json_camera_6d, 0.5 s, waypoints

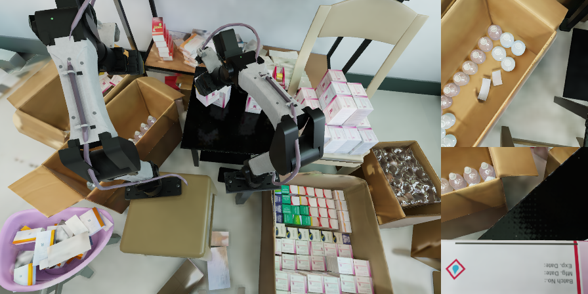R -44 -226 743, -48 -8 88, 74 -57 35, 59. L -293 -224 611, -6 -7 100, 100 -7 6, 94. Camera 790, 4 -41 -91
{"right": {"position": [-0.044, -0.226, 0.743], "rotation": [-0.477, -0.815, -0.329, 0.739, -0.575, 0.352], "gripper": 0.059}, "left": {"position": [-0.293, -0.224, 0.611], "rotation": [-0.065, -0.995, -0.069, 0.996, -0.069, 0.056], "gripper": 0.094}}

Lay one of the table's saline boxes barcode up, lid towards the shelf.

{"right": {"position": [-0.073, -0.166, 0.745], "rotation": [-0.066, -0.966, -0.249, 0.989, -0.097, 0.113], "gripper": 0.018}, "left": {"position": [-0.293, -0.224, 0.611], "rotation": [-0.065, -0.995, -0.070, 0.996, -0.069, 0.056], "gripper": 0.094}}
